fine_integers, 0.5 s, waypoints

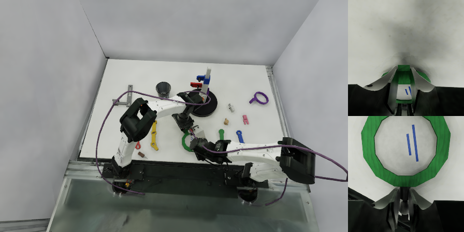R 120 -70 27, 45 29 -84, 53 -85 0, 15. L 238 4 32, 6 3 -100, 53 -85 1, 18. Camera -159 42 930, 47 3 -88, 6 -100 0
12034,-6953,2683,-27619,-7976,-8057,1480,23818,445,3227,-30058,-8630,-1110,1767

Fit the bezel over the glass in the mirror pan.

12041,-6986,1935,-27647,-7986,-8036,0,24023,666,2335,-29944,-8595,-840,0
